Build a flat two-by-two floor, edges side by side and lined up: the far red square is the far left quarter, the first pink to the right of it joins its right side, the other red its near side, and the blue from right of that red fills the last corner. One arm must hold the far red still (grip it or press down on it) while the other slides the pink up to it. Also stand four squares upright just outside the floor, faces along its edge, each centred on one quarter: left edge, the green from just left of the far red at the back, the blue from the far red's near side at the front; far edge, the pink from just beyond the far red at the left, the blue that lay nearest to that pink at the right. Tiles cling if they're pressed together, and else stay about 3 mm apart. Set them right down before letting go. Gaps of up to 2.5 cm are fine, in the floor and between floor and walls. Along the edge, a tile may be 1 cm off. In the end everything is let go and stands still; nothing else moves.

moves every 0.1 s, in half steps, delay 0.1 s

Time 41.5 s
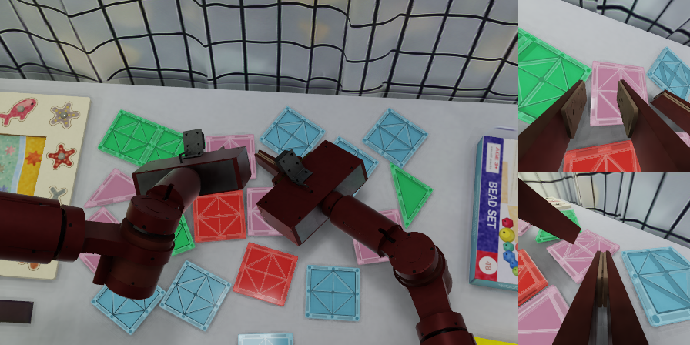C566 R500726358435541565571500571000e565689242 L482727358515578561597478505030e411633302

Re512502505 L502504498
R500502502 L504502502
R496500500 L506500502
R494498500 L506500500
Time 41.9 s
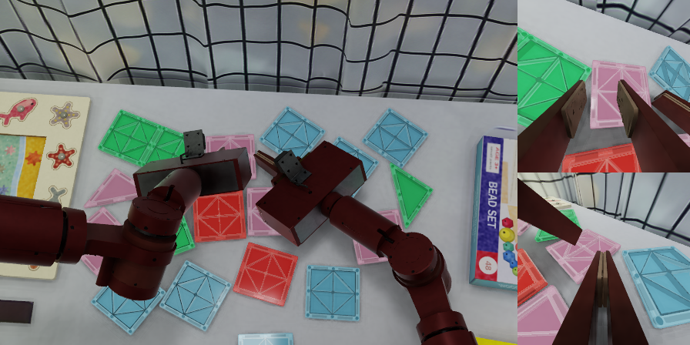C566 R499727358435541565571500571000e566689242 L482727358514578561597478505030e411635302

R496500500 L506500500
R496500500 L506500500
R496500500 L506500500
R496500500 L506500502
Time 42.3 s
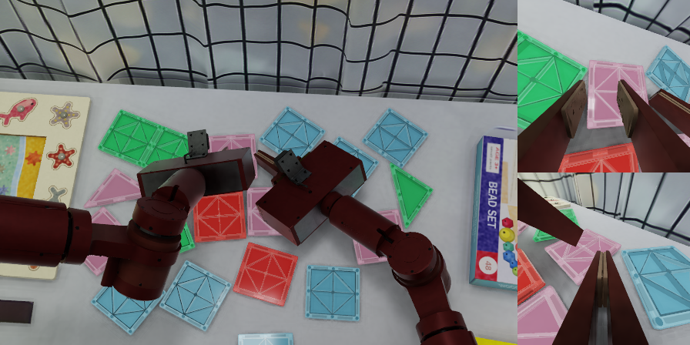C566 R499727359436541565571500570000e566689243 L483727358514578561597478505030e412635301

L504496502
L502490500
Re512502503 L502480500
Re514502503 L506474500
